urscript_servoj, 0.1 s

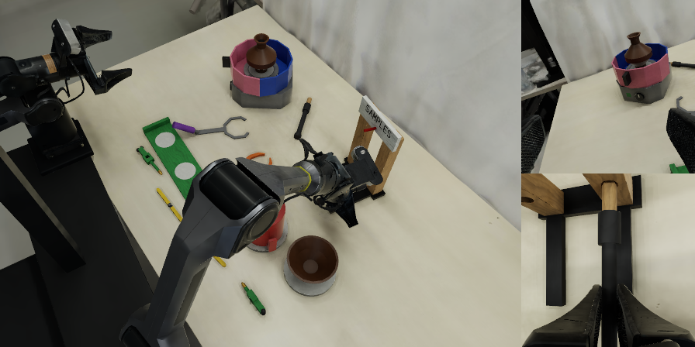R joints 14 120 -73 18 22 8, 461 -174 58, 40 21 -89, -11 -96 -28, 12. L joints 2 -2 1 5 17 13, 180 310 214, 97 6 -22, 0 -96 -28, 100. Camera 48 -518 870, 30 48 -82, 85 -52 1
servoj([0.2519, 2.0863, -1.2761, 0.3160, 0.3899, 0.1398]) # right
rq_move(226) # right
servoj([0.0332, -0.0269, 0.0224, 0.0806, 0.2880, 0.2206]) # left
rq_move(0) # left

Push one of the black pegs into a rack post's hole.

servoj([0.2604, 2.0923, -1.2837, 0.2963, 0.3877, 0.1703]) # right
rq_move(255) # right
